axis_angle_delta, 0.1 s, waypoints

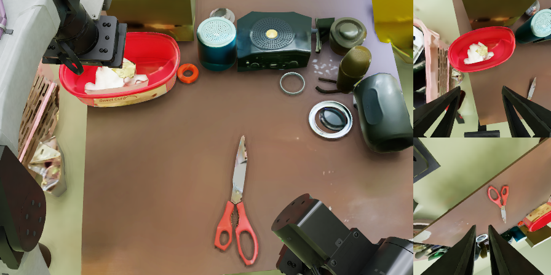R 127 -112 124, 31 20 -93, 40 86 32, 19. L 421 198 192, 26 -2 -97, -8 -100 0, 66. Camera -15 -7 833, 42 4 -91, 2 -100 -4

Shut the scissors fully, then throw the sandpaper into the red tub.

right position: 0.0 0.0 0.0; rotation: -0.87 -0.20 -0.44 0.2; gripper: 1.9
left position: -0.7 0.0 -0.4; rotation: -0.20 0.97 -0.16 0.9; gripper: 6.6
